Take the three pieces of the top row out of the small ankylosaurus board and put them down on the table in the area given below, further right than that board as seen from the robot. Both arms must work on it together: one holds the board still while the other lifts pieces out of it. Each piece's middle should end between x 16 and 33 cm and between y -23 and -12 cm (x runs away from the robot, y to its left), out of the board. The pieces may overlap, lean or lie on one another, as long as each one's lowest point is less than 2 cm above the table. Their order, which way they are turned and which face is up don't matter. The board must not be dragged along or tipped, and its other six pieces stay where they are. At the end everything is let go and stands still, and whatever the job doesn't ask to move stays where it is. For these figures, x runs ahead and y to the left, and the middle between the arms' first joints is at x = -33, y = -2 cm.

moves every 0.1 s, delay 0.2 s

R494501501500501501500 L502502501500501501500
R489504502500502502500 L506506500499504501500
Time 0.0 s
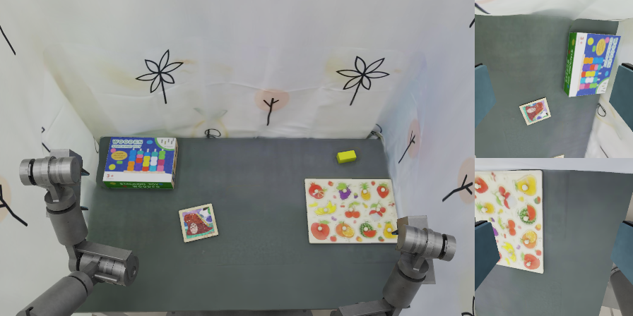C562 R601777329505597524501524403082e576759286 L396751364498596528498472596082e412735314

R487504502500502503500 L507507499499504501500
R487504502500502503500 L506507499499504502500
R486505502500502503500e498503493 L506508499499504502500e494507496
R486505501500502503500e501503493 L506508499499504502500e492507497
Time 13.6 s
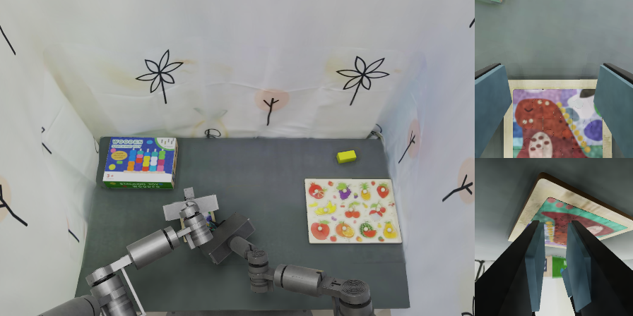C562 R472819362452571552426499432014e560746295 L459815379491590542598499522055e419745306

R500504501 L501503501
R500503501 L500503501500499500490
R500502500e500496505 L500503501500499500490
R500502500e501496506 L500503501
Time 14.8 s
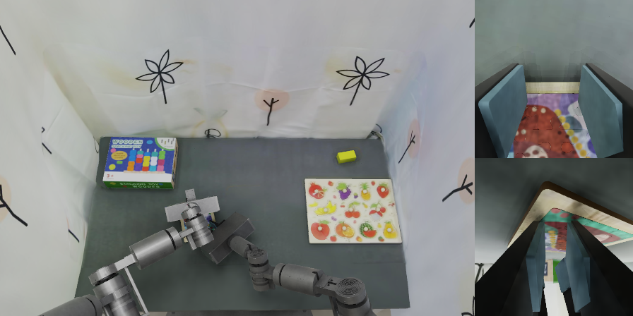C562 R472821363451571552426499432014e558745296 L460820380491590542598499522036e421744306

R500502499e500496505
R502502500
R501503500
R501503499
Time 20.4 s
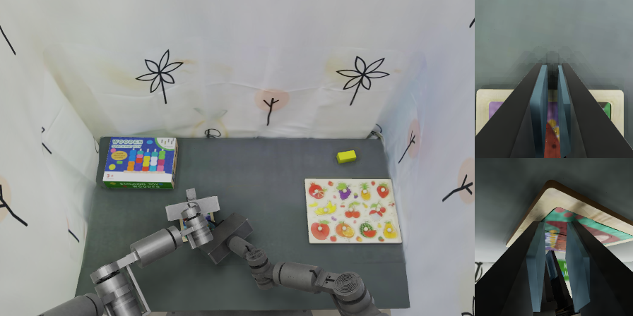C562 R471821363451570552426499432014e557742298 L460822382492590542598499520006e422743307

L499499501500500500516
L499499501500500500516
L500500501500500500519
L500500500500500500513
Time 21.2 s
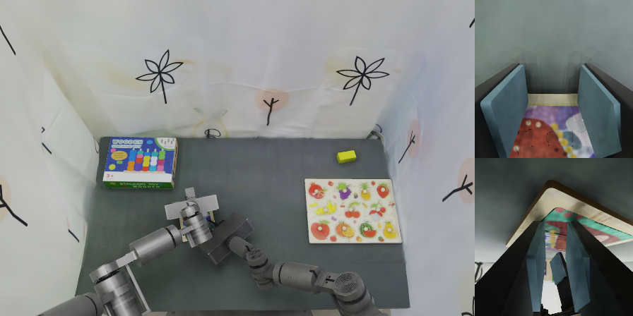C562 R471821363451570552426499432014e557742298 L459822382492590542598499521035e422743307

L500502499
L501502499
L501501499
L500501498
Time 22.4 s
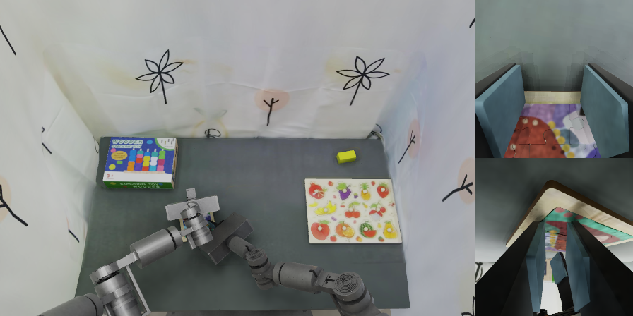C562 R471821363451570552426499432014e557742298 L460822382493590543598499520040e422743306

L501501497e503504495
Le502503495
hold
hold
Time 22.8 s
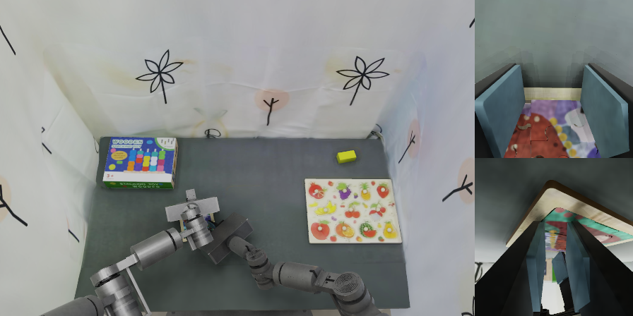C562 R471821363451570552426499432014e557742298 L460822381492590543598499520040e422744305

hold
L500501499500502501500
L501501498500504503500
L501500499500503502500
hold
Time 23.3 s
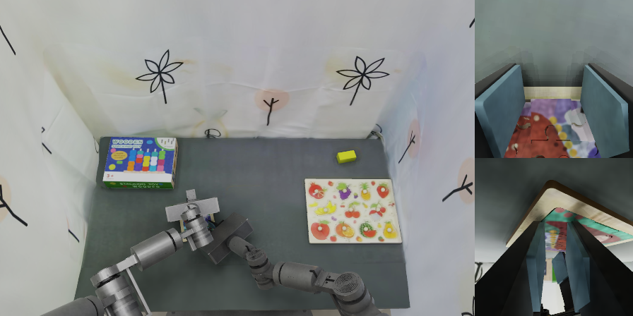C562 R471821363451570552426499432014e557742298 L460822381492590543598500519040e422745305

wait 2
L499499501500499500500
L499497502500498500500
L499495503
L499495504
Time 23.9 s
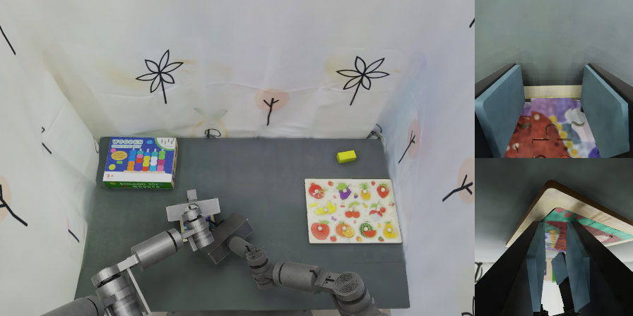C562 R471821363451570552426499432014e557742298 L460822381492590543598501517040e423744305

L500497504
L500499504
L499498503
L500499502500500500495
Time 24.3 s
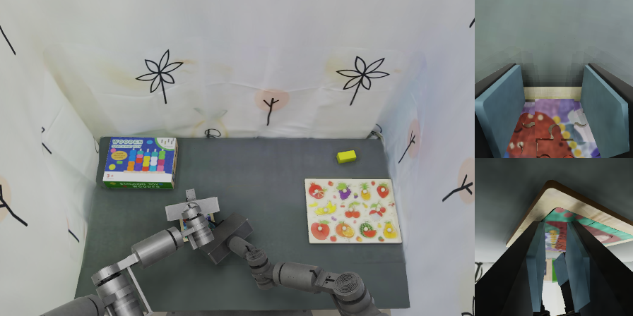C562 R471821363451570552426499432014e557742298 L459822381490590542598502519040e423744306

L500502502500500500495
L499502502
L500502501
hold
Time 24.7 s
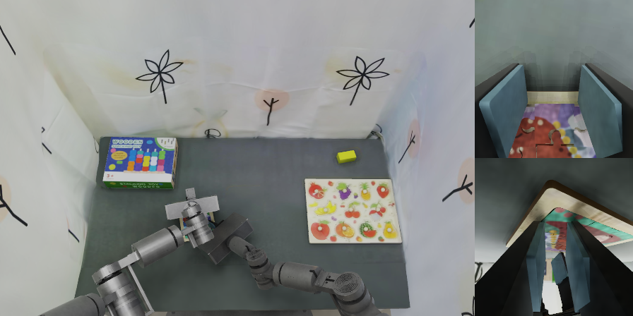C562 R471821363451570552426499432014e557742298 L459822382490590542598502519036e424743306

L500502500
L500502500
L501502500
hold
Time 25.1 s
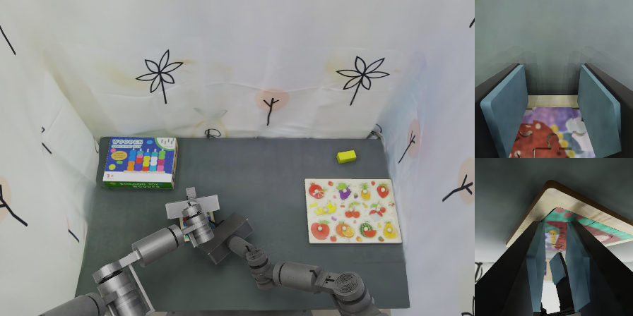C562 R471821363451570552426499432014e557742298 L459822383491590542598501519035e424742307

L500500499
L500500498
hold
L501501498500501500505
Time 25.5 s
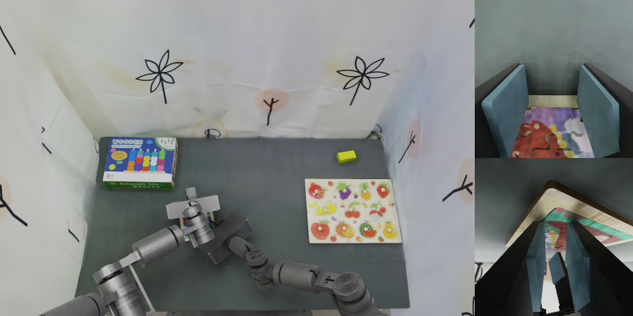C562 R471821363451570552426499432014e557742298 L459822383491590543598501520034e424742306

L501501498500501500505
L501500498
L501500497
L501501497
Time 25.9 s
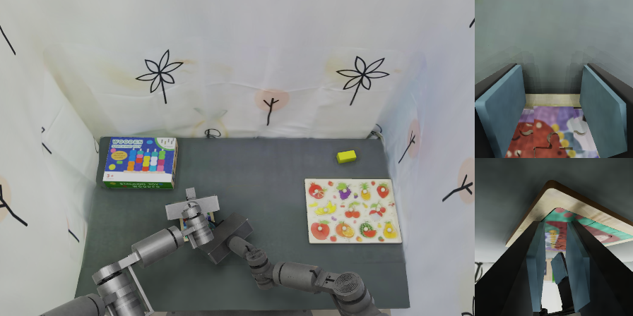C562 R471821363451570552426499432014e557742298 L459822382491590543598501520039e424743306

L500501498
L500500498
L501501498
hold
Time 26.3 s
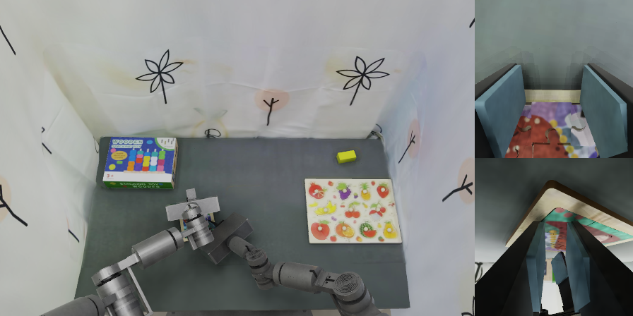C562 R471821363451570552426499432014e557742298 L460822381491590543598500519039e423744306

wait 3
L500500500
L499500501
L500500501500500501495
L500500500500500501495
L500500500500500500495
L500500500500500500495
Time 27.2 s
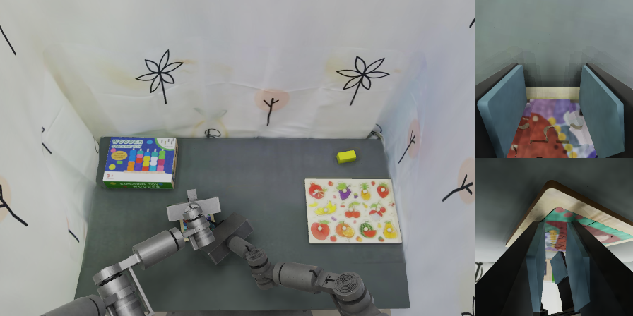C562 R471821363451570552426499432014e557742298 L460822381491590543598501519036e424743305

L500500500500500500495
L500500500500500500495
L500500500500500500495
L500500500500500500495
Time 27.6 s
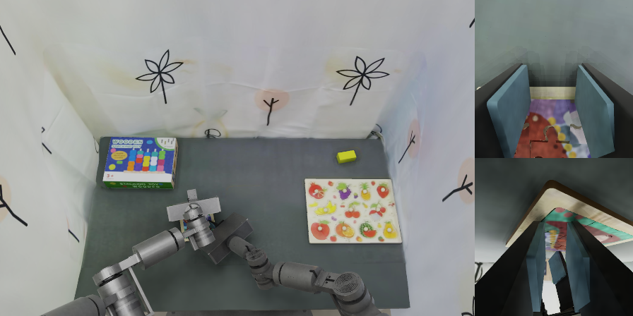C562 R471821363451570552426499432014e557742298 L460822381491590543598501519031e424743305

L500500500500500500495
L500500500500500500495
L500500500500500500495
L500500500500500500509
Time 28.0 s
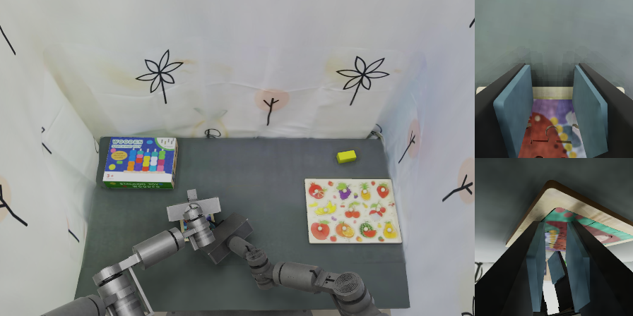C562 R471821363451570552426499432014e557742298 L460822381491590543598501519028e424743305

hold
hold
hold
hold
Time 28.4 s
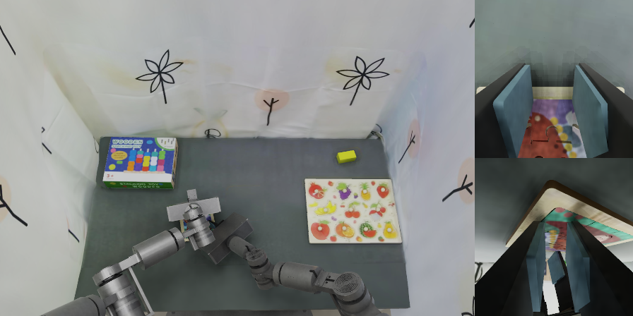C562 R471821363451570552426499432014e557742298 L460822381491590543598501519028e424743305

L500499501
L500497502
L500497502
L500497502
L500497502
L500497501
L500497501
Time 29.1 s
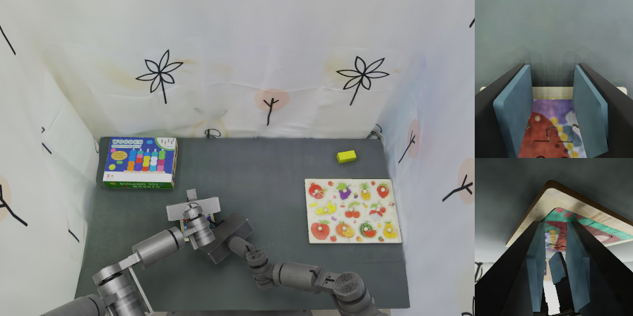C562 R471821363451570552426499432014e557742298 L460822381490590542598501519028e424743306

L500497501
L500497502
L500497504
L500498504
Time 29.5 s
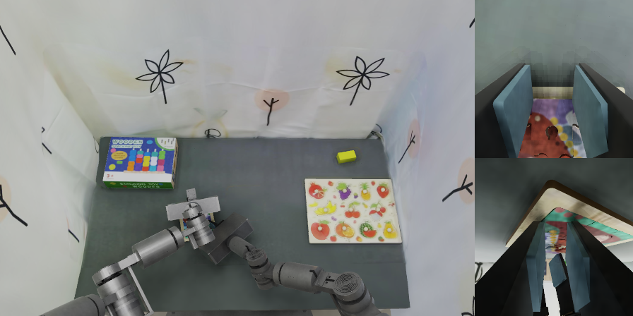C562 R471821363451570552426499432014e557742298 L460821381490590542598501519028e424743306

L499499505
L499499504
L500499503
L500500503
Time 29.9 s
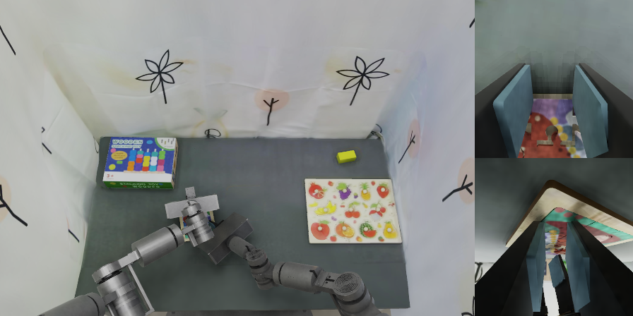C562 R471821363451570552426499432014e557742298 L459821382490590542598502519028e424742307

L500499504
L499499504
L500499502
L500500502
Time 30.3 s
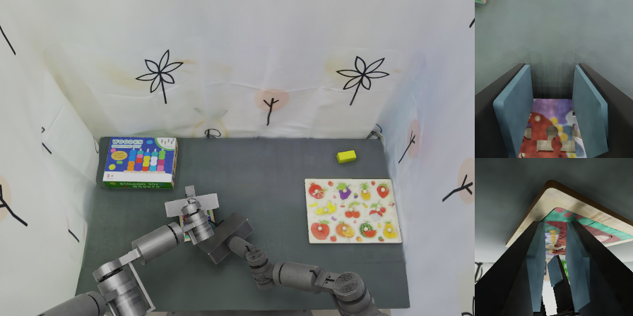C562 R471821363451570552426499432014e557742298 L458821384490590542598502519028e424741308

L500500503
L500499503
L500499503
L500500502
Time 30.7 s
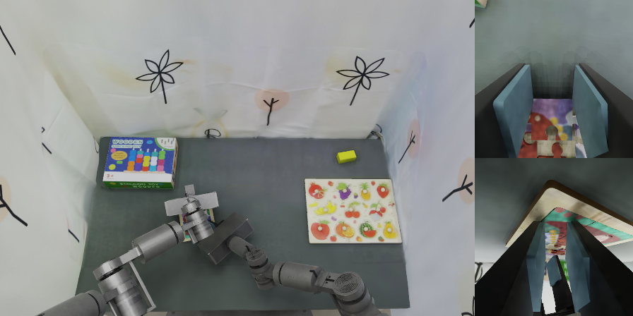C562 R471821363451570552426499432014e557742298 L458821385490590542598502519028e425740308

L500500502
L500500503
L500500502
L500500502
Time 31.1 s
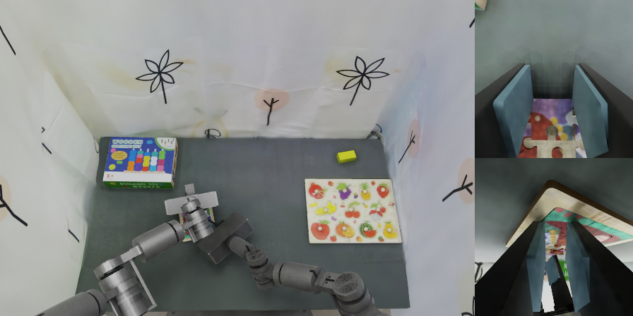C562 R471821363451570552426499432014e557742298 L458822385490590542598502519028e425739309

L501501502
L500500501500500500514
L500499500500500500510
hold
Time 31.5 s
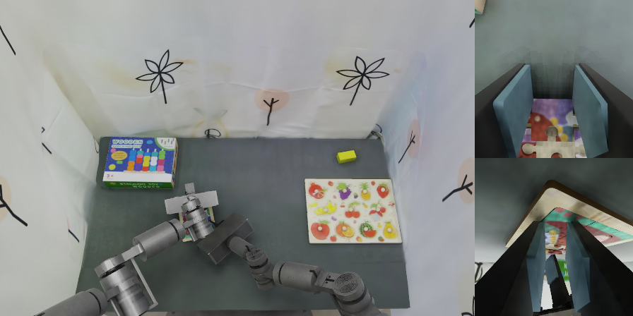C562 R471821363451570552426499432014e557742298 L458822386490590542598502519032e426738309

hold
hold
hold
hold
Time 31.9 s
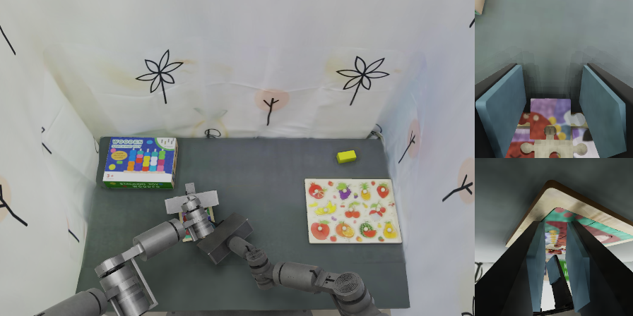C562 R471821363451570552426499432014e557742298 L458822386490590542598502519038e426738309

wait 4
L500501498
L499502496
L498502496
L499503498
L500503499
L500502499500500500495
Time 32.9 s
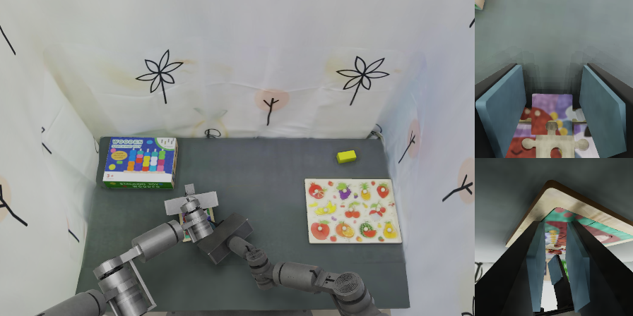C562 R471821363451570552426499432014e557742298 L458822385491590542598501519038e425740308

L500500500500500500495
L500500500500500500495
L500500500500500500495
L499500500500500500495
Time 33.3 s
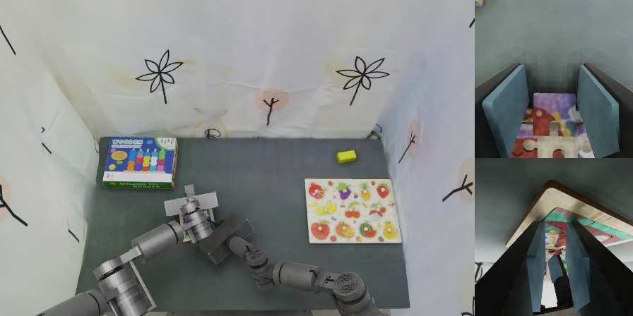C562 R471821363451570552426499432014e557742298 L458822385490590542598502519033e425740308

L500500500500500500495
L500500500500500500495
L500500500500500500495
L500500500500500500495
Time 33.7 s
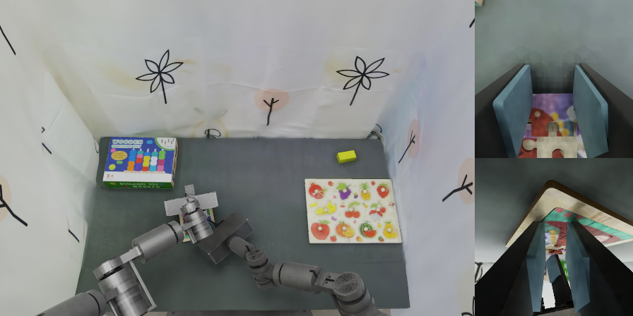C562 R471821363451570552426499432014e557742298 L458822385490590542598501519028e425740308

L500500500500500500495
L500499500500500500508
hold
L500497500
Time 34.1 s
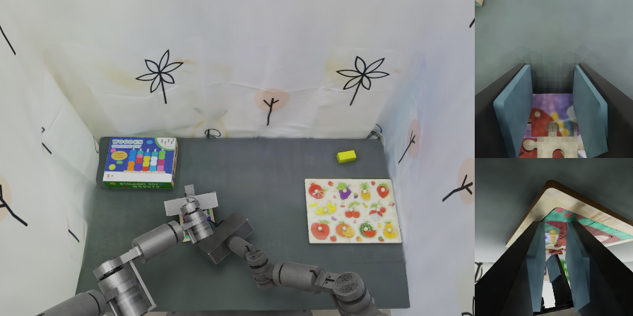C562 R471821363451570552426499432014e557742298 L458822385491590542598501519028e425740308

L500495500
L500492500
L500490500
L500494500
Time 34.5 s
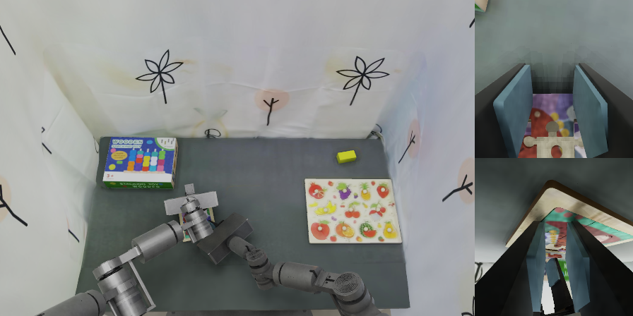C562 R471821363451570552426499432014e557742298 L458820385490590542598501519028e424740308

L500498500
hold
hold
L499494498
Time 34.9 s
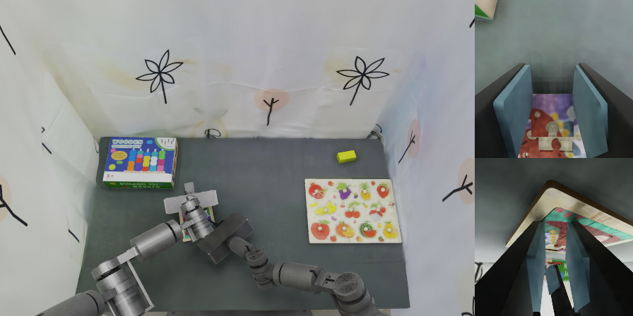C562 R471821363451570552426499432014e557742298 L458818385491590542598501519028e423741308

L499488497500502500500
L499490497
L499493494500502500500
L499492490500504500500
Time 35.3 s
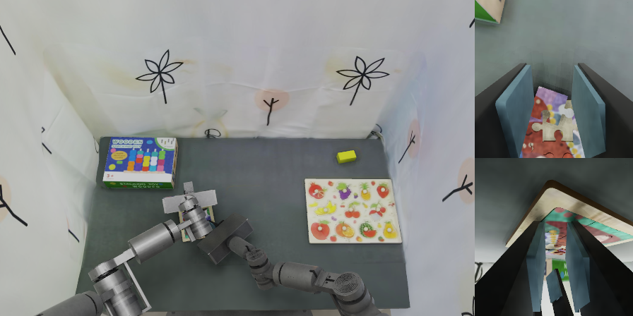C562 R471821363451570552426499432014e557742298 L458815384491590542598501518026e421742307

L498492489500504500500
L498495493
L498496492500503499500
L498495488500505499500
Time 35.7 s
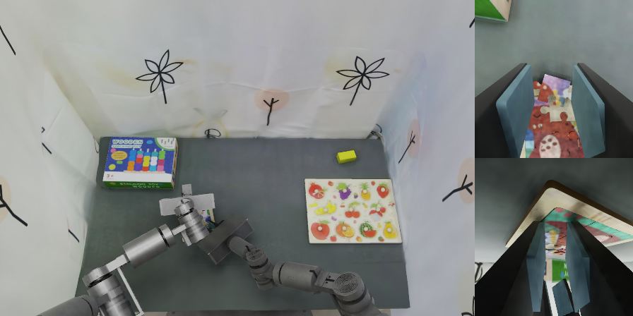C562 R471821363451570552426499432014e557742298 L457812381493590543599501514026e417746305

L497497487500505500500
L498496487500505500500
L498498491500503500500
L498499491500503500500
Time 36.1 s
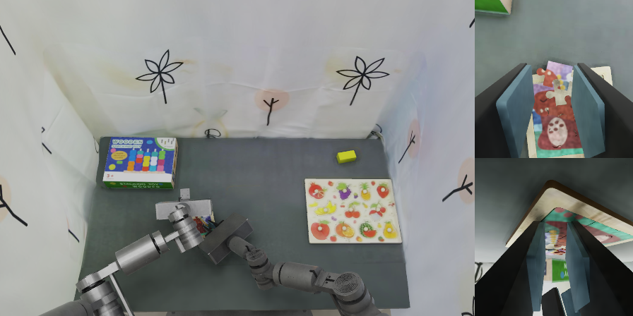C562 R471821363451570552426499432014e557742298 L457810376496590543600501507026e412750303

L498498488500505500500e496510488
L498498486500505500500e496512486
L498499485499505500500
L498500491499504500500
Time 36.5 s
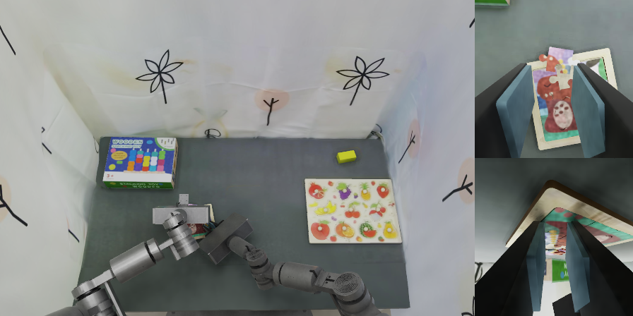C562 R471821363451570552426499432014e557742298 L456809371499590543600501500026e409753299

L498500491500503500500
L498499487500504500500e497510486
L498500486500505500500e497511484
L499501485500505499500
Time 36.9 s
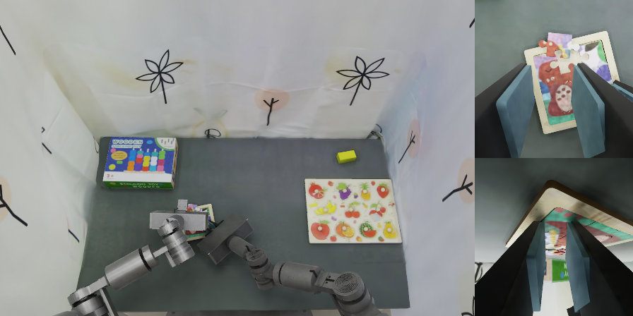C562 R471821363451570552426499432014e557742298 L455809367502590543600501494026e407756296

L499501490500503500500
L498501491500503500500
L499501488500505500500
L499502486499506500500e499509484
